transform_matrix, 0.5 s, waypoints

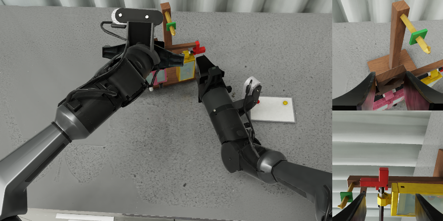R 409 -39 134, 93 36 -2, -1 -3 -100, 50. L 412 75 205, 78 -7 -63, -9 -100 0, 29. Camera -1 -5 715, 46 7 -88, 6 -100 -4
right matrix: 0.364 -0.015 0.931 0.409 -0.931 -0.029 0.364 -0.039 0.022 -0.999 -0.024 0.134; gripper: 0.050
left matrix: 0.622 -0.094 0.777 0.412 -0.062 -0.996 -0.071 0.075 0.780 -0.004 -0.625 0.205; gripper: 0.029

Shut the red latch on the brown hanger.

right matrix: 0.345 -0.004 0.938 0.408 -0.938 -0.011 0.345 -0.046 0.009 -1.000 -0.007 0.140
left matrix: 0.619 -0.089 0.780 0.411 -0.061 -0.996 -0.065 0.076 0.783 -0.007 -0.622 0.207; gripper: 0.000
